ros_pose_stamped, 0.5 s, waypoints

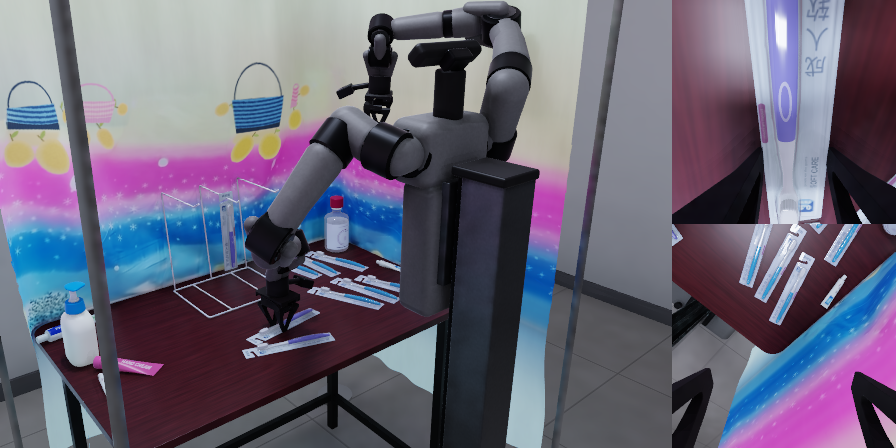R 361 -169 472, 4 0 -100, 67 -74 2, 89. L 351 172 12, 0 0 -100, -99 -11 0, 40. Camera -844 991 811, 72 -61 -34, -65 -76 0
right_pose: {position: {x: 0.3614, y: -0.1692, z: 0.4717}, orientation: {x: 0.933, y: 0.359, z: 0.018, w: 0.005}}
right_gripper: {position: 0.0890}
left_pose: {position: {x: 0.3509, y: 0.1722, z: 0.0121}, orientation: {x: -0.745, y: 0.667, z: 0.001, w: 0.000}}
left_gripper: {position: 0.0395}

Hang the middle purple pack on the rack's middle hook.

left_pose: {position: {x: 0.3698, y: 0.1683, z: 0.1101}, orientation: {x: -0.588, y: 0.797, z: -0.005, w: 0.139}}
left_gripper: {position: 0.0349}
